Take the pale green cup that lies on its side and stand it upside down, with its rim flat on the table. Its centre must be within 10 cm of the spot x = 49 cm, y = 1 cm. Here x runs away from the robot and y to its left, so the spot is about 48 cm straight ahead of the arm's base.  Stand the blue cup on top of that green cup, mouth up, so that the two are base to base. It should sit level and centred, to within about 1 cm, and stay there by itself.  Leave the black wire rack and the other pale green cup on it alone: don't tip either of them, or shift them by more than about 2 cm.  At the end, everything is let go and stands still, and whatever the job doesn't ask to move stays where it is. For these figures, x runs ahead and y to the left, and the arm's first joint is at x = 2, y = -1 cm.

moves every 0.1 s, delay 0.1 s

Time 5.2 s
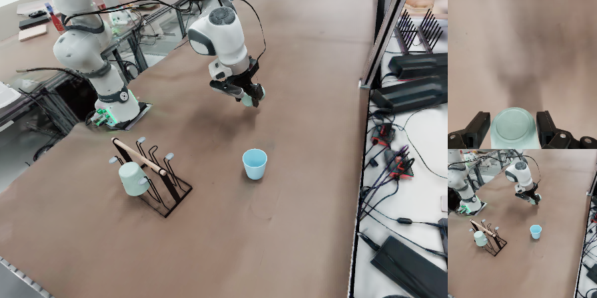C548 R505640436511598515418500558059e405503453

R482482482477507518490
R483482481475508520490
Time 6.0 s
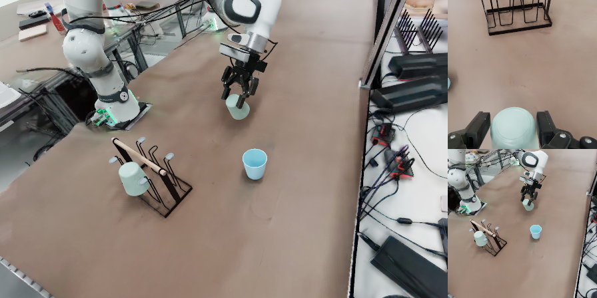C548 R487630420448573455435499576058e422516467

R476504474482507521490
R480511478487505515490
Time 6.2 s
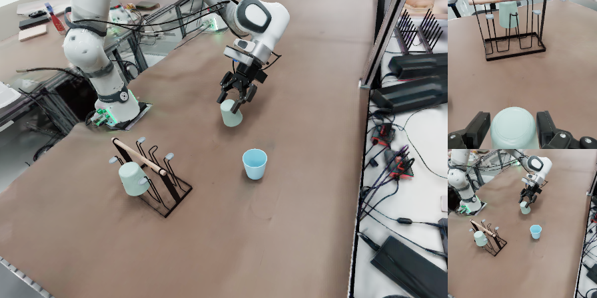C548 R481631414435557450439500579058e429525469

R485515483491503511490
R492513491496502505490
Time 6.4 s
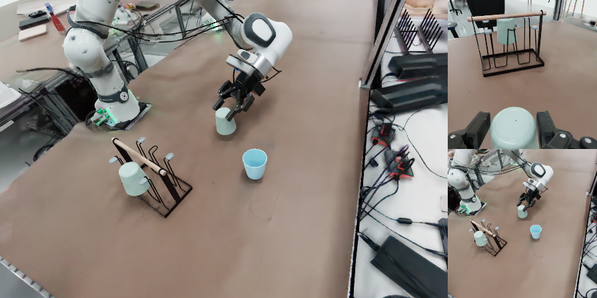C548 R478635411430548448440500580058e433532470

R496509494
R500503498
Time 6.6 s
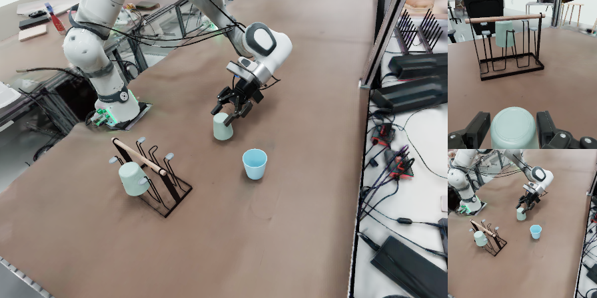C548 R477637409428546448441500581058e435534470

hold
hold
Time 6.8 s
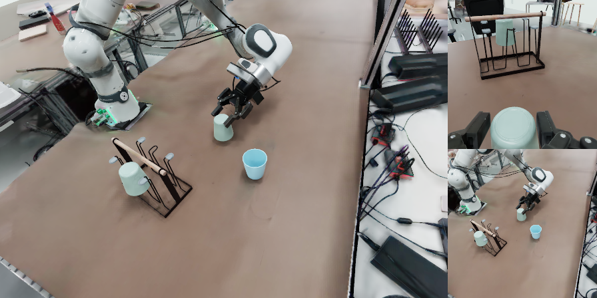C548 R477637409428546448441500581058e435534470

hold
hold
hold
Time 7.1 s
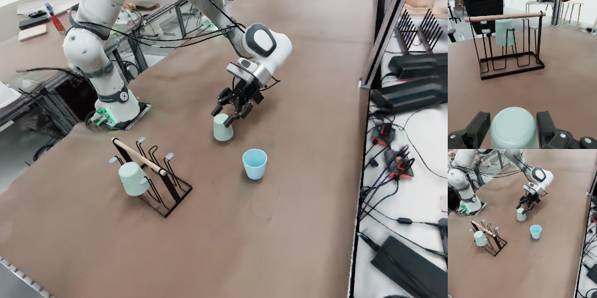C548 R477637409428546448441500581058e435534470

hold
R500503500
R500507501
R500511501501500499490
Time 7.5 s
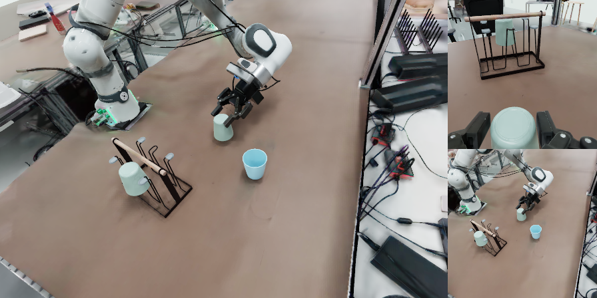C548 R477638409428547448441500581058e435534470

R501512500
R501509499
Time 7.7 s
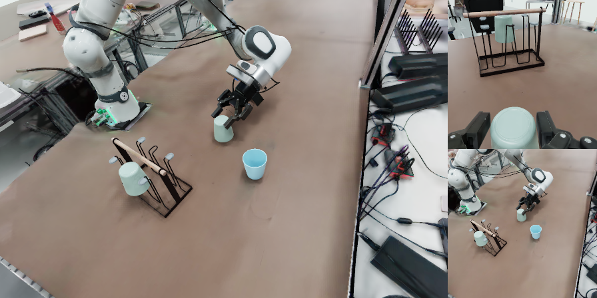C548 R477641409429548448441500581058e435535470

R500507500
R501505501
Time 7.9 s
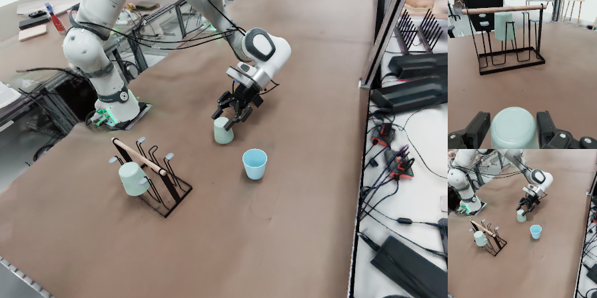C548 R477642409429548448441500581058e436535470

R501503501
R501502500500500500514
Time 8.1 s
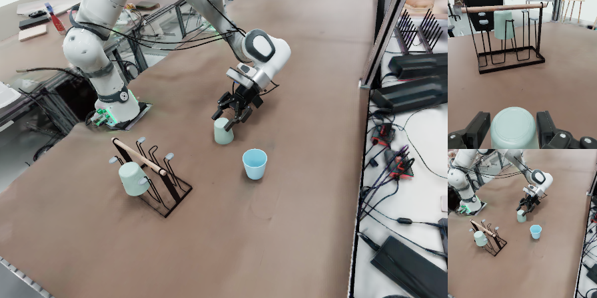C548 R477643409429548448441500581058e436536470

R501502500e501504506
R501502500500500500505e501504506
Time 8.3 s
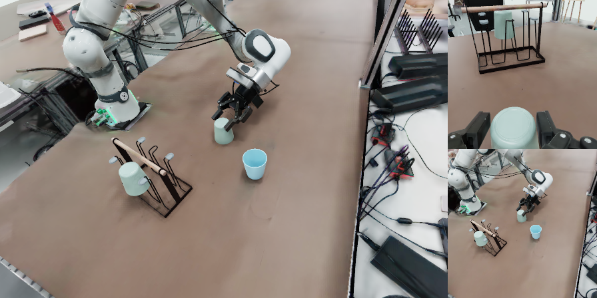C548 R477643409429548448441500581060e436536471

hold
hold
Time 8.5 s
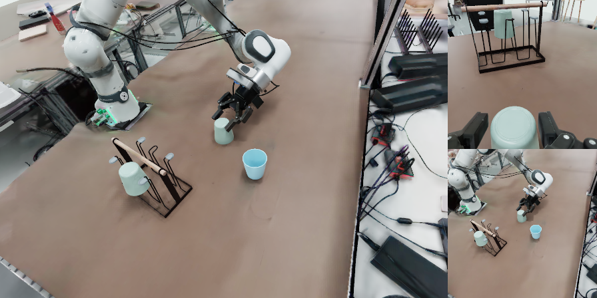C548 R477643410429548448441500581063e436536471

hold
hold
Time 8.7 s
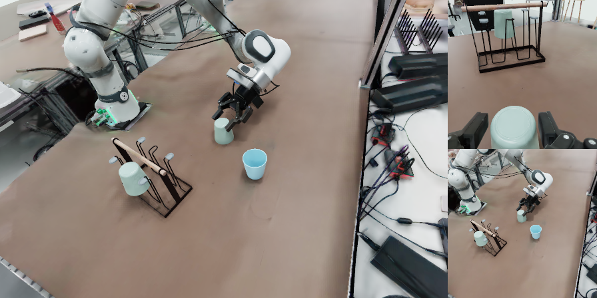C548 R477643409429548448441500581063e436537471

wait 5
R502494502
R504487503
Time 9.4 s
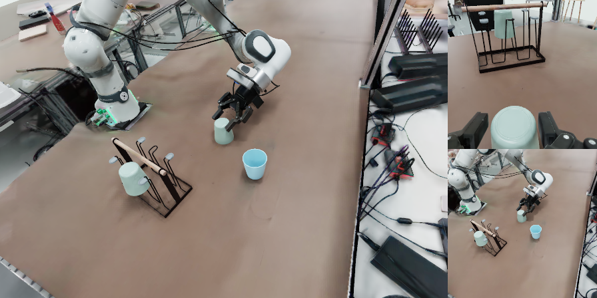C548 R477643409429547448441500581063e436536472

R511471504501500499500
R516459503
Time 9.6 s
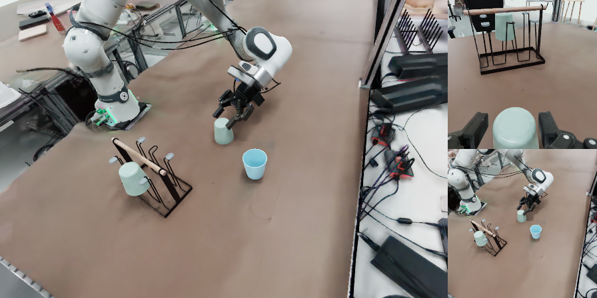C548 R479638410429548448441500581063e435535472

R523460483507501492500
R527470465512502486500
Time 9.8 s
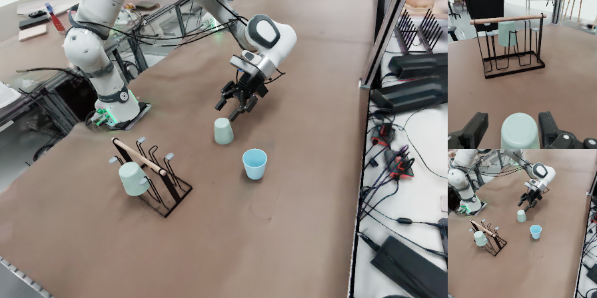C548 R484628410431552450441500581063e433531469

R525484452517503480492
R523490456518503479492
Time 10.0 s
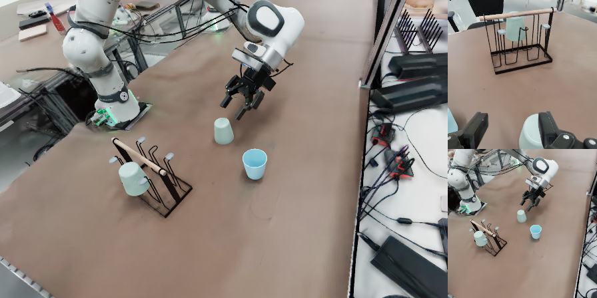C548 R489625401436564457443499582062e431528465

R522498465519502477484
R520500465520501477490
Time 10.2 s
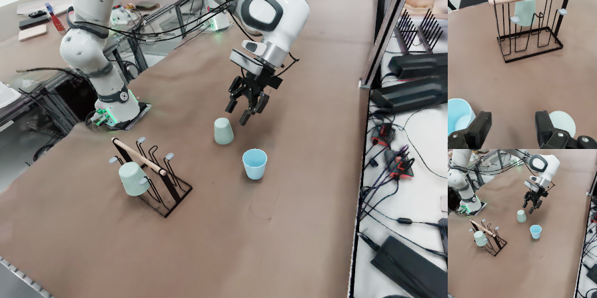C548 R495623391450581470444496583054e427522455

R520501461521501477482
R521503461520501478488
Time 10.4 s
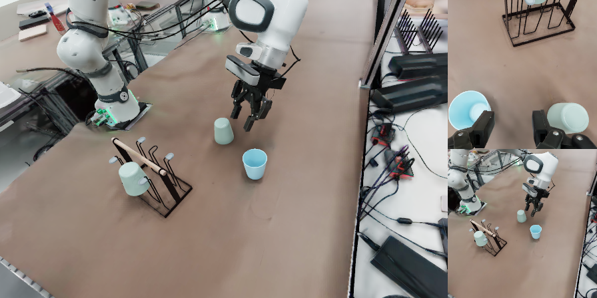C548 R499622382465592484444492582045e424519447

R524508460518501480488
R525510458516500481492
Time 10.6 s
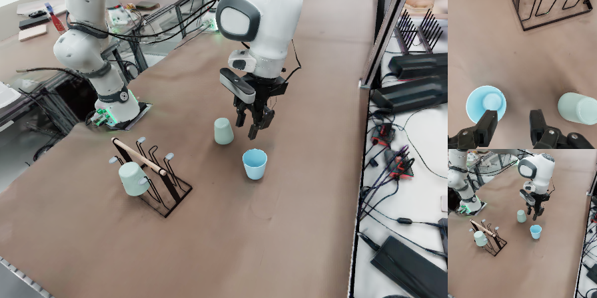C548 R503623374479598497443490582035e422520439

R524514463512500487500
R521516468508500492500
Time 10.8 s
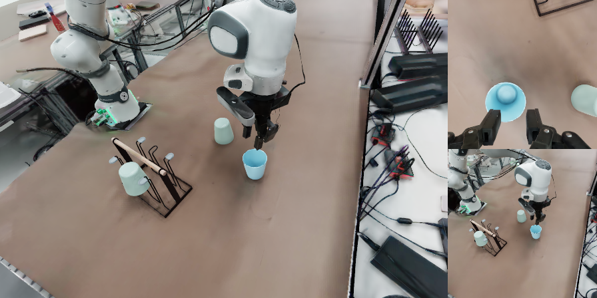C548 R508626365490599507442488581033e423525432

R516514483503500497500
R510510490
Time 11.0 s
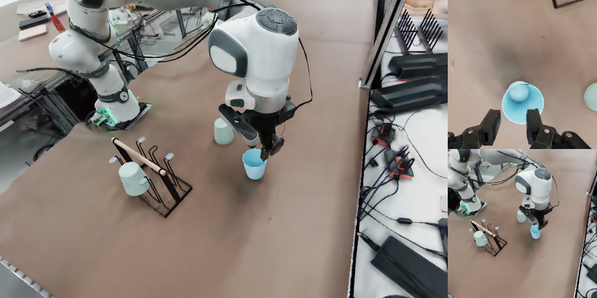C548 R512630360493599510442488580033e425530428

R502502497
R501499499
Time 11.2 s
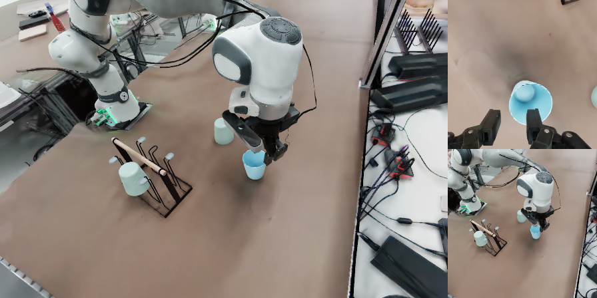C548 R512631360493599510442488580033e426532427

hold
hold
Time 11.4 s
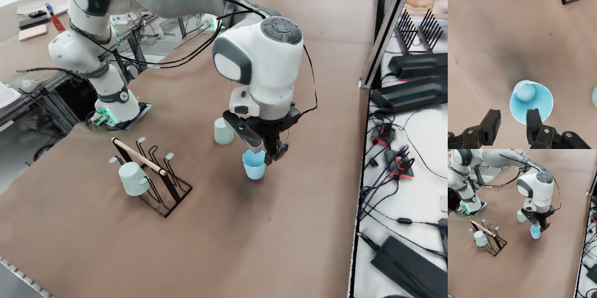C548 R512631360493599510442488580033e426532426

hold
hold
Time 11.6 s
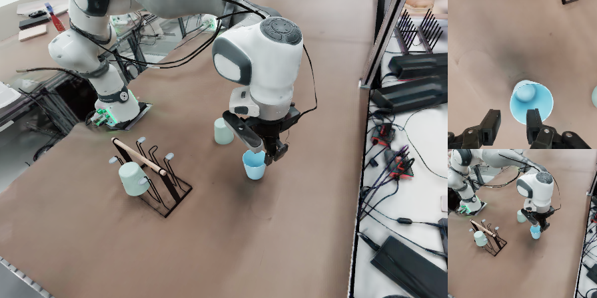C548 R512631359493599510442488580033e426532426

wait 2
R500505499
R500511499
R501522498
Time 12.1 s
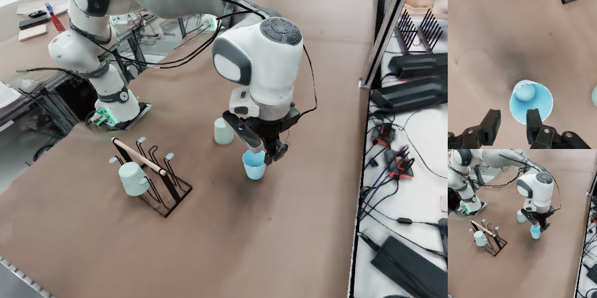C548 R512633360492599510442487580033e426533426

R502530497
R502528498
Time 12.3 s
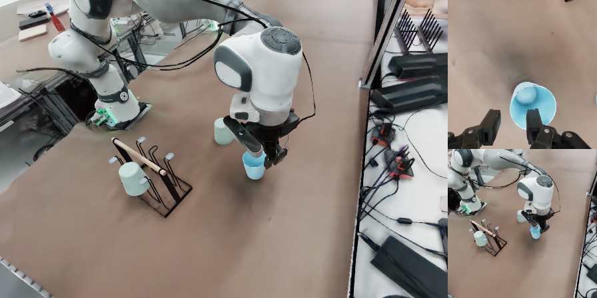C548 R512639359492599510442487580033e427535425

R502522499
R501512500
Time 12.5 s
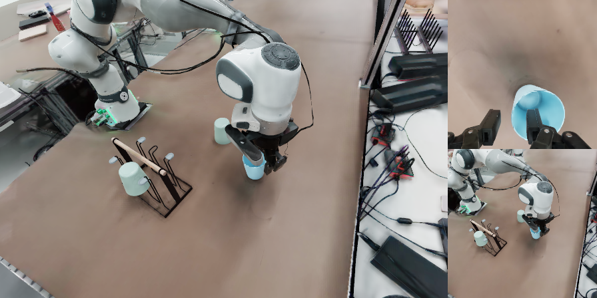C548 R512643359492599510442487580033e428537425

R501508500
R501504499500500499466
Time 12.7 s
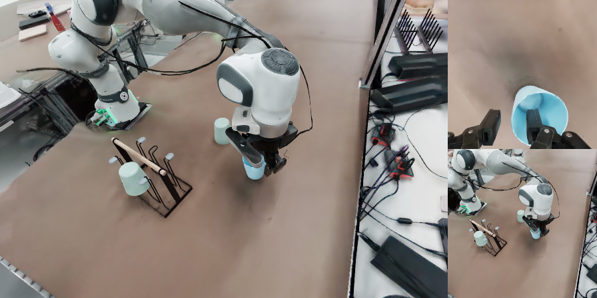C548 R512645359492599510442487580033e428537425

R501502499500500499466
R501501500500500500468
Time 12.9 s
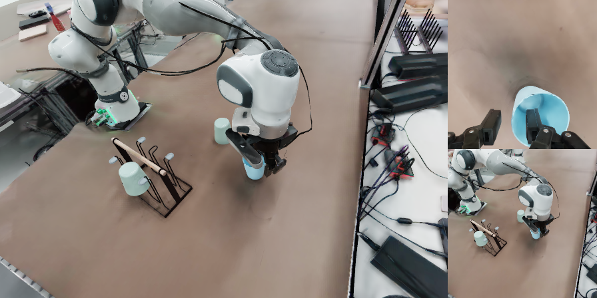C548 R512645359493599510442488581025e428537425

R501501500500500500475
R501501500500500500481
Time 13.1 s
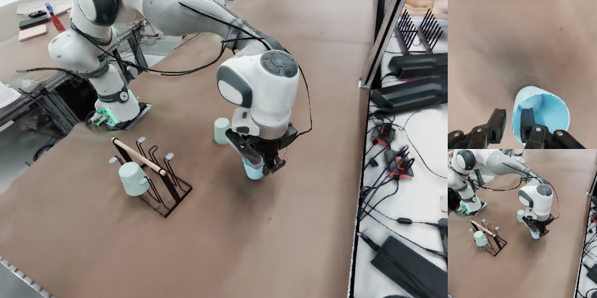C548 R512645359493599510442488580016e428537425

R501501499500500500487
R501501499500500500494
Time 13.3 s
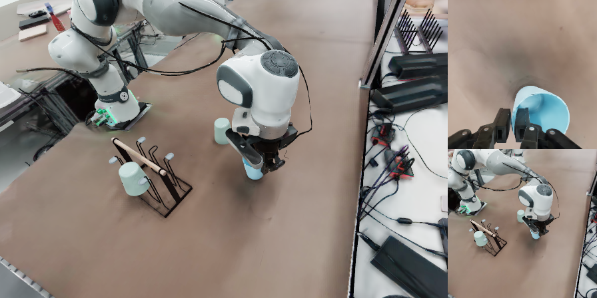C548 R512645359493599510442488580003e428538425

hold
hold
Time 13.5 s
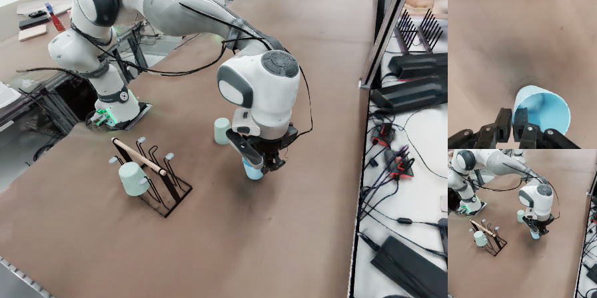C548 R513645359493599510442488580003e428538425

hold
R499493501
R499486502
R495467508
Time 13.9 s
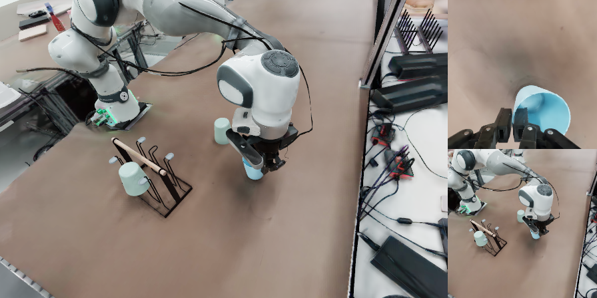C548 R513643359493599510442488580003e428536425

R491453514
R482444528
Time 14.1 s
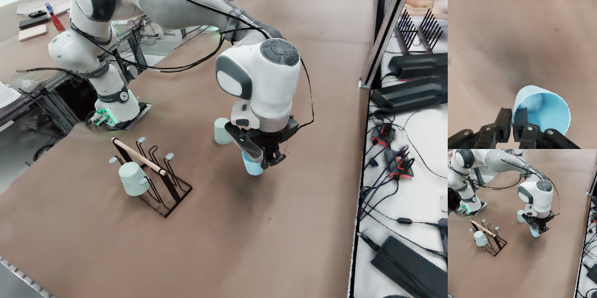C548 R512634361493599510442488580003e425531427

R476445538
R468457551
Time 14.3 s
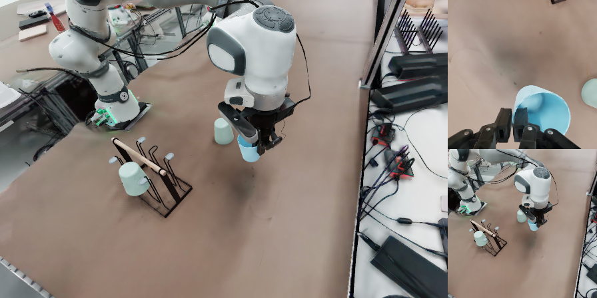C548 R509625366493599511442487580003e422524431

R465466556
R463483559
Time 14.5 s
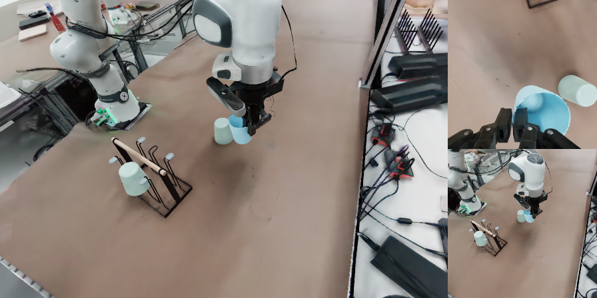C548 R501614380492599511442487580003e411510439

R464492559
R469504549
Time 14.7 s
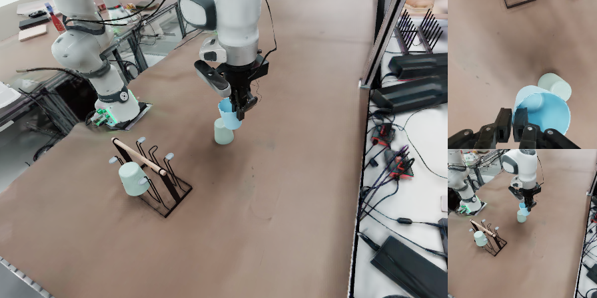C548 R494612393492599511442487580003e402503445

R474511540
R484512523
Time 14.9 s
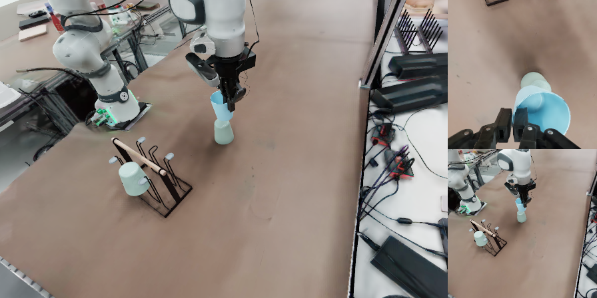C548 R489614400492599511442487580003e397499447

R490509515
R496502505
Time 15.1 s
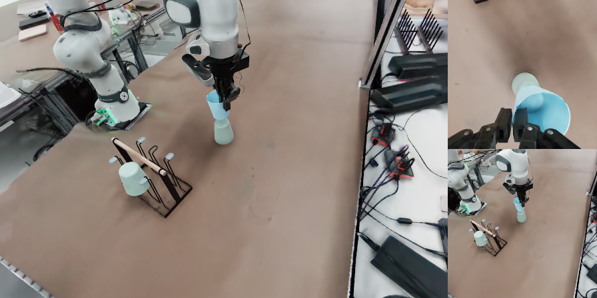C548 R486617404493599510442487581003e394498449

R498500502
hold
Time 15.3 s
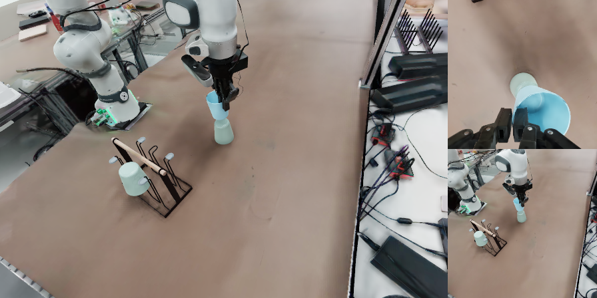C548 R486617405493599510442487581003e393498449

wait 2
R499503501
R499507502499499501497
R499511502
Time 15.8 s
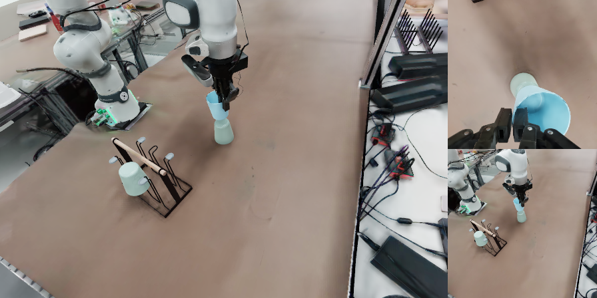C548 R485618405492599510442487580003e394498449

R500512502
R500510501
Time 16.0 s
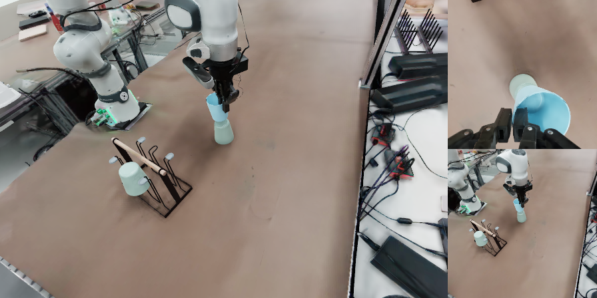C548 R485620405491599509442488580003e394498449

R500509501
R501507501
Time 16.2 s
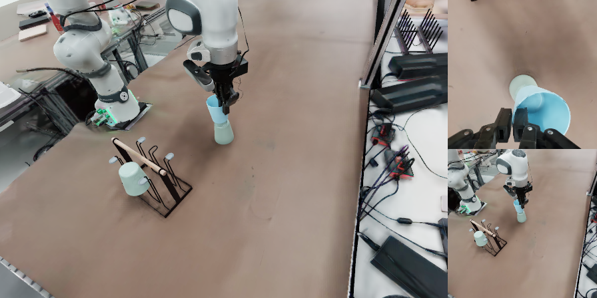C548 R485622405491599509442488580003e395498449

R501507501
R501504501
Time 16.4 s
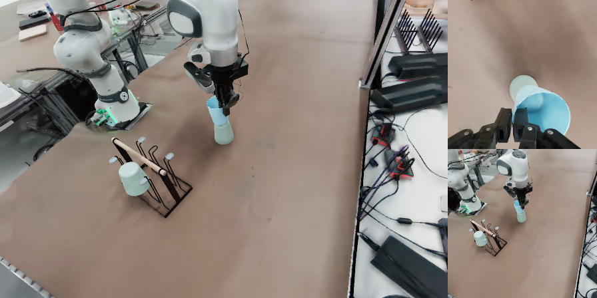C548 R485623405491599509442488580003e396499449

R501502501
R500501501500500499530
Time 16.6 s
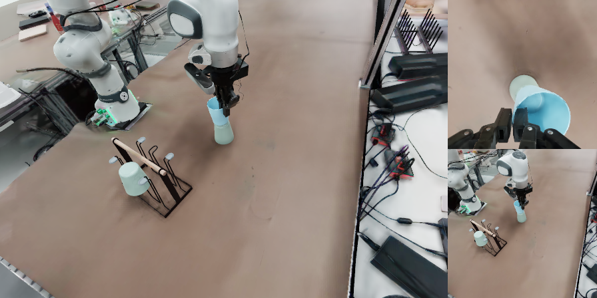C548 R485624405491599509442488580003e396499449

R500501501500500499530
R500501501500500500529
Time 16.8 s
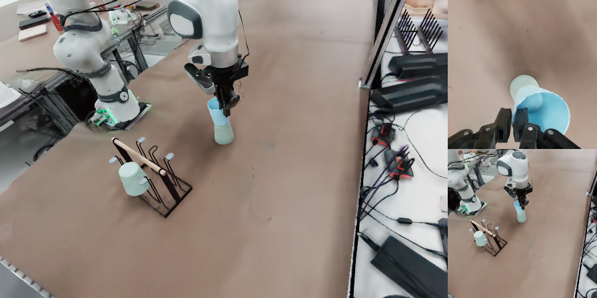C548 R485624405492599509442488580010e396499449

R500500501500500500523
R500500500500500500517
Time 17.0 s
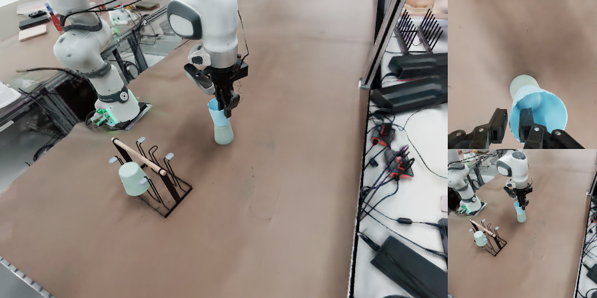C548 R486624406492599509442488580022e396499449

R500500500500500500511
R500500500500500500505
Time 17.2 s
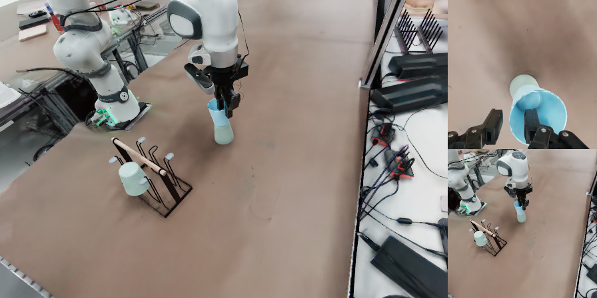C548 R486624406492599509442488580033e396499449

hold
hold
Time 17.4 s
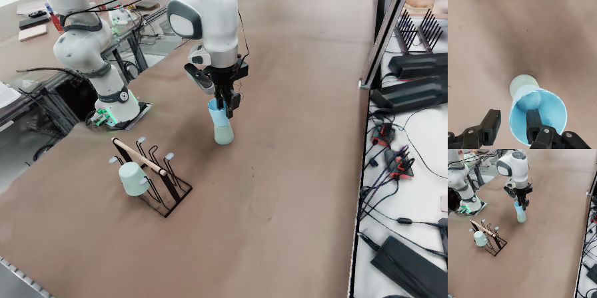C548 R486624406492599509442488580033e396499449

R500494500
R500488500
R499470500
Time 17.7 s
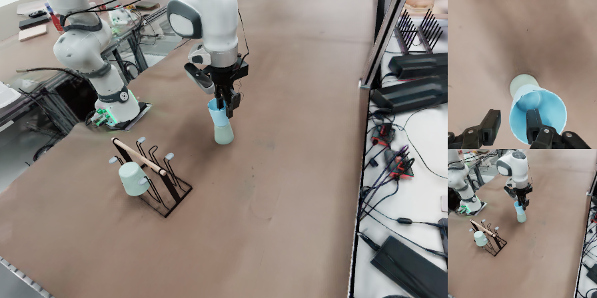C548 R486622406492599509442488580033e395498449

R498458499
R498452499499500501530
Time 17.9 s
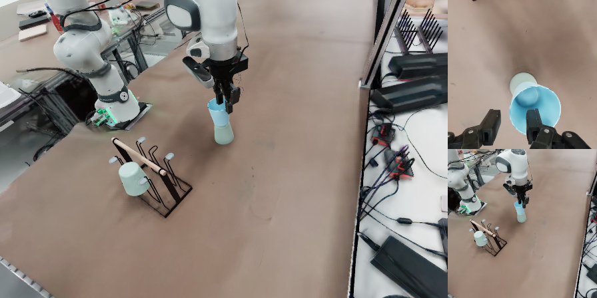C548 R486613406493599509441488580033e391497449

R499455500499500501530
R500470500500500501528
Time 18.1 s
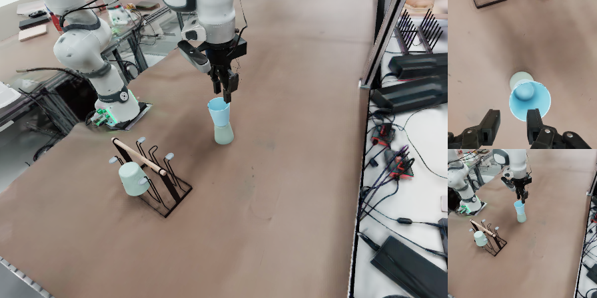C548 R486604406492599509442489580041e388496450

R499481499500500501522
R499494498500500500516
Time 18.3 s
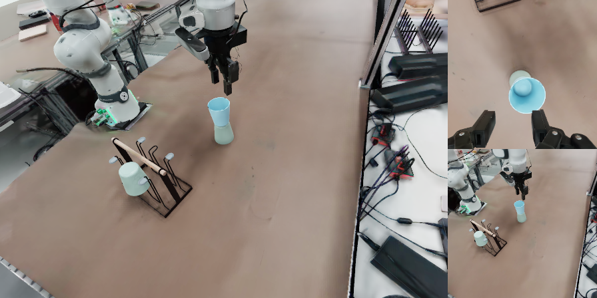C548 R486599406492599509442488580053e387495450

R500498500499500500510
hold
